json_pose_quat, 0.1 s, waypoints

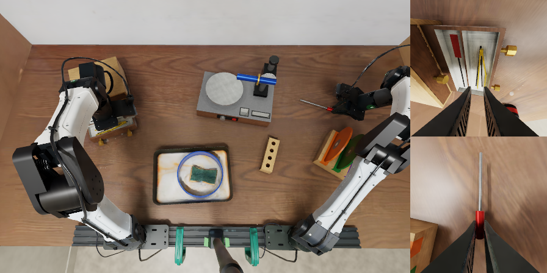R 440 -449 35, 17 44 -88, 93 -37 -1, 14. L 367 374 90, 9 26 -96, -92 -36 -18, 21. Camera 64 35 786, 34 0 -94, 0 -100 0
{"right": {"position": [0.440, -0.449, 0.035], "rotation": [0.139, -0.805, -0.542, -0.199], "gripper": 0.014}, "left": {"position": [0.367, 0.374, 0.090], "rotation": [0.132, -0.823, 0.551, 0.035], "gripper": 0.021}}

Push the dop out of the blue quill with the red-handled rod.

{"right": {"position": [0.441, -0.450, 0.043], "rotation": [0.130, -0.804, -0.543, -0.203], "gripper": 0.000}, "left": {"position": [0.370, 0.374, 0.094], "rotation": [0.137, -0.823, 0.550, 0.029], "gripper": 0.022}}
